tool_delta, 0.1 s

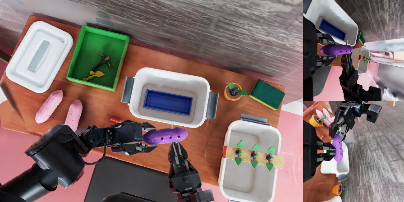R 70 888 13, -22 13 97, 95 24 19, 9. L -3 881 45, 76 65 4, 7 -2 -100, 43. Camera 1049, 0 99 17, 100 0 0

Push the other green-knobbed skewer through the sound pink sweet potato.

R489498487497499501491 L501500500500500500457
